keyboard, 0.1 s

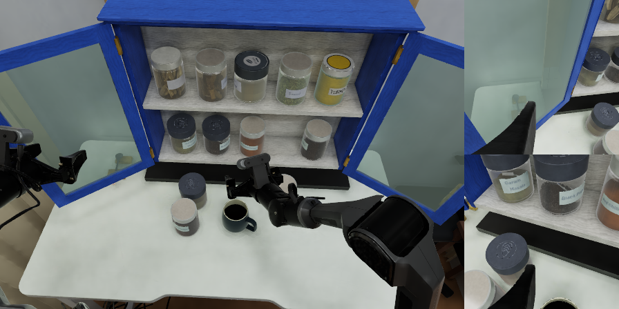R 41 715 493, -35 52 78, 93 8 36, 99. L -354 508 404, 22 42 88, 97 -6 -21, 99. Camera 965, 0 79 62, 100 0 0

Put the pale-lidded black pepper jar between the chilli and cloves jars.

R> a12 f6 s6 q1 L> a14 r1 w1 q1 j1
